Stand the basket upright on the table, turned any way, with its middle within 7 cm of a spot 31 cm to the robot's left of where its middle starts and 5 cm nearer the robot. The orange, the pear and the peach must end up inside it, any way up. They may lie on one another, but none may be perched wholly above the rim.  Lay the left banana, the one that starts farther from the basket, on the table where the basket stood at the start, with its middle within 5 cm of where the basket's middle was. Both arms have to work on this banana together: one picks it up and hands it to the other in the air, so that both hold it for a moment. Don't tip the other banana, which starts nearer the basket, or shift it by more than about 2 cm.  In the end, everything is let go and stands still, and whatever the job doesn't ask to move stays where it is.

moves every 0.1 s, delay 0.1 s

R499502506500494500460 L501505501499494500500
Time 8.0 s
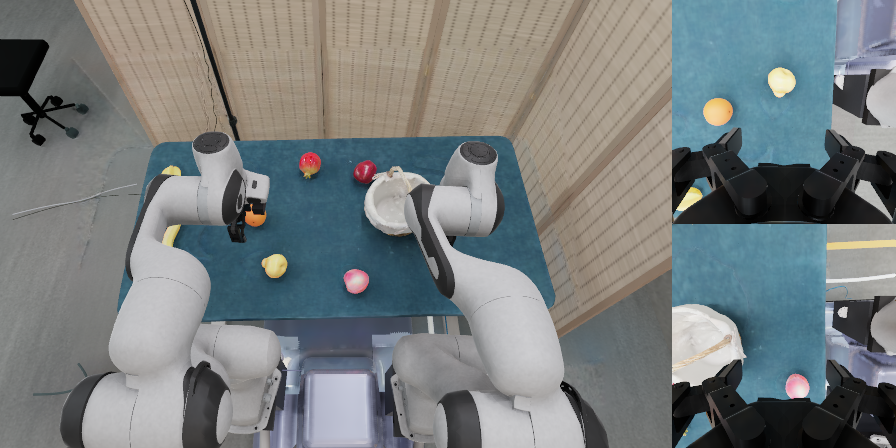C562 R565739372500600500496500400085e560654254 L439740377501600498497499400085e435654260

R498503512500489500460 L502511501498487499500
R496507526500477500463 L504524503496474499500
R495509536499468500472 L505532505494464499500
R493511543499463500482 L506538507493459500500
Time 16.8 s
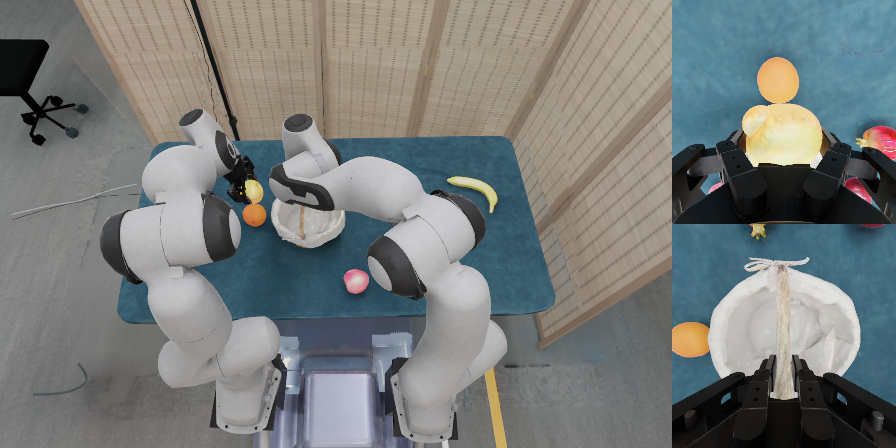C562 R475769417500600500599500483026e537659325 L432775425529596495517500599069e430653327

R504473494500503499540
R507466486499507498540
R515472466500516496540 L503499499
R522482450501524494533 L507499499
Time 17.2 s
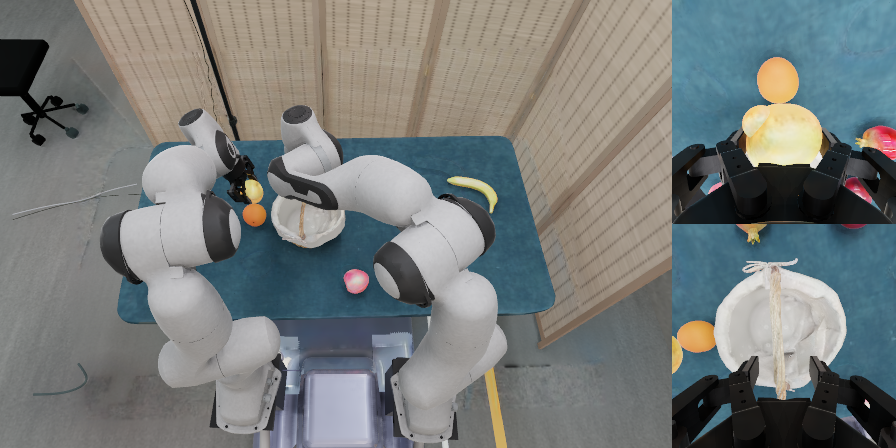C562 R478757412502600499596497471061e541655318 L433774425529596495517500599069e430653327

R528499440503529492524 L515500498
R528507442503531492515 L521500496500501501490
R528525450505534491506 L530500495
R528538455506535490500 L535500495
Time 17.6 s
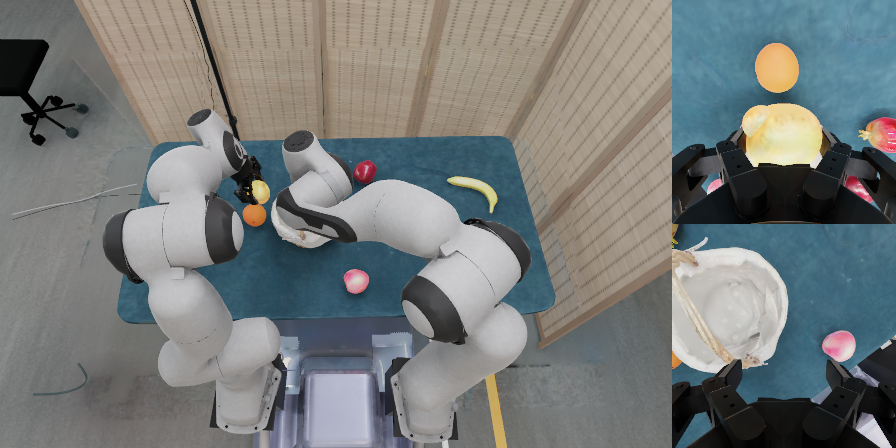C562 R490760388515599499571489431085e549649305 L441775424529596494518500598069e432653326

R527549458508536490500 L537500495
R526549459509536491500 L536500495
R525545463510534491500 L529500496500500500490
R524544464510532491500 L524500497
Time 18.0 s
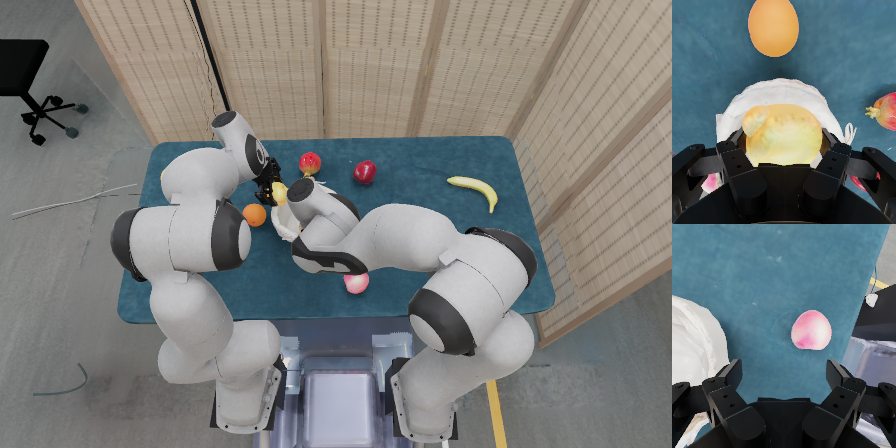C562 R502780371529596500525492403085e549648302 L456775422529596494518501598069e435652325

R516532475508523494500 L515500498
R510522485506515496500 L510501499
R504506496503507499500 L504500499
hold
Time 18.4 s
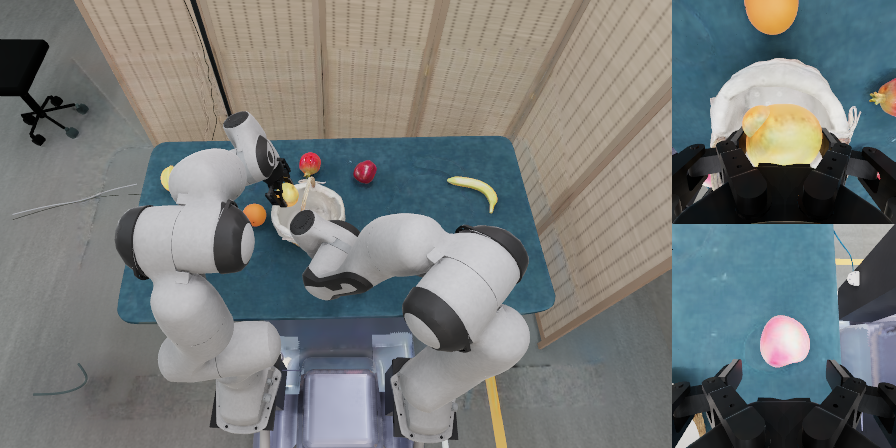C562 R507790363535594500500500400085e548649304 L461775422529596494518501598069e436652325

hold
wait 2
R501503500 L501505500500501500490
R503507500 L502510500
R507517500 L505521500500502500490
